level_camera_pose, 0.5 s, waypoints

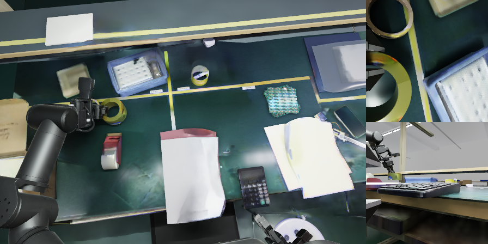R 311 940 -121, -57 -1 82, 2 100 2, 46. L -353 873 329, 4 91 42, 100 0 -9, 24. Camera 960, 0 95 30, 100 0 0
R578735220443499582502600502046 L412718332504591542600500491024

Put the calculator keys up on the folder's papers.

R578738220442500582501600500046 L412718332504591542600500491000
